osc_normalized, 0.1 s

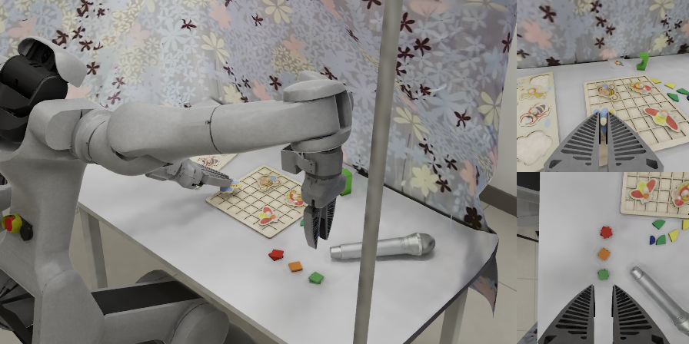R 407 -297 122, 0 0 -100, 100 7 0, 31. L 487 69 56, 80 -17 -58, -21 -98 0, 11. Camera -683 -1147 1235, 60 57 -57, 69 -73 0

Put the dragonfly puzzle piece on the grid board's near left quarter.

[0.000, 0.000, 0.000, 0.000, 0.000, 0.000, 0.49, 0.006, -0.025, -0.024, -0.003, 0.001, -0.014, 1.00]
